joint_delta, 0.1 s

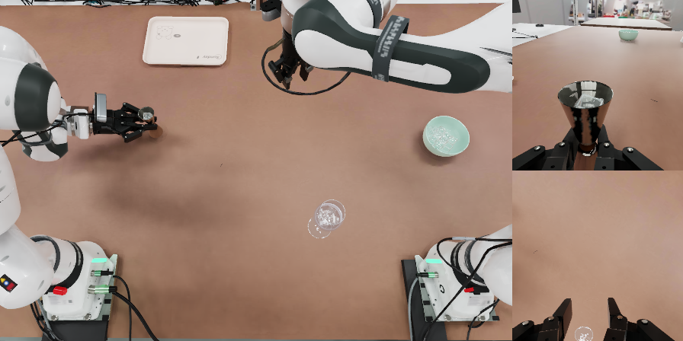R joints 36 8 14 -97 -2 105 21, 395 -68 356, 0 0 -100, 50 -87 0, 43. L joints -39 33 43 -143 -98 92 162, 431 351 79, 16 -92 -35, -98 -18 3, 24. Camera -78 15 1020, 35 1 -94, 0 -100 -1

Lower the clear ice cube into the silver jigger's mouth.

R501508500510499496500501 L519553482528468476530476
